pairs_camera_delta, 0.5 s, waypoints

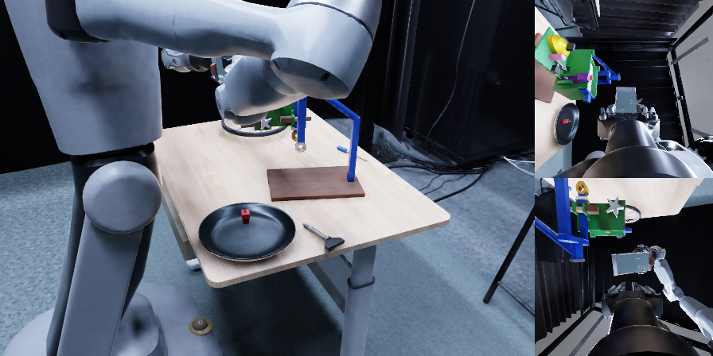R -56 -307 1057, -7 -57 82, -100 9 -2, 21. L -73 -272 1115, 58 29 -76, -12 -90 -43, 66. Camera 628, -1 -87 -49

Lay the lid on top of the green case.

R: position x=+0 y=+1 z=+0 rotation rx=-0.1 ry=+0.1 rz=-0.1 grip=+1 | L: position x=+39 y=-42 z=-1 rotation rx=-12.4 ry=-6.3 rz=-0.9 grip=-14
